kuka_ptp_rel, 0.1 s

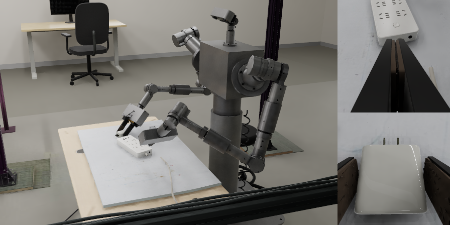R joints 78 -107 -82 -113 24 55 -20, 418 -305 22, 68 22 -70, 30 -95 0, 52. L joints 70 105 -74 -106 -50 78 43, 376 71 115, 5 -79 -62, -100 -6 0, 0. Camera 850 1614 851, -32 -88 -34, -94 34 0

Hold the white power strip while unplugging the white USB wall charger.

R: PTP_REL {A1 2.98, A2 -0.46, A3 1.03, A4 -0.50, A5 -2.72, A6 6.94, A7 1.64}
R: GRIP(68.2)
